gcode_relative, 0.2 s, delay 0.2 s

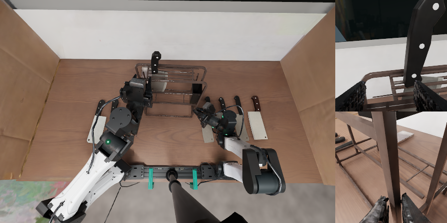R 312 -124 136, 65 72 -26, 74 -67 0, 11. L 302 120 440, 98 -18 8, -18 -98 -5, 49. Camera -8 39 895, 38 -1 -93, 0 -100 1

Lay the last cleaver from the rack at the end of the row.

T1 G91 G1 X0.0 Y0.0 Z0.0 A0.0 B0.0 C0.0 S0.0
T2 G91 G1 X1.0 Y-13.6 Z1.6 A0.1 B-0.9 C0.6 S49.1
